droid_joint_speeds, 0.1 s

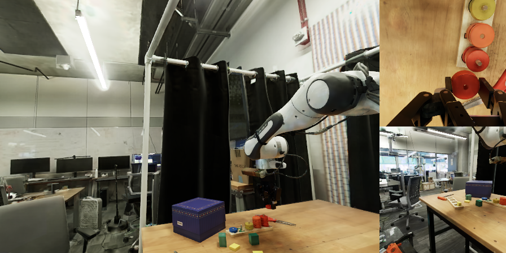R joints -16 24 -1 -95 0 120 78, 643 -188 107, 1 0 -100, 100 -7 1, 36. Camera -44 499 369, 91 -40 14, -40 -92 -5

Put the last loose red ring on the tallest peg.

[0.00, 0.10, 0.00, 0.15, 0.02, -0.06, 0.00, 1.00]
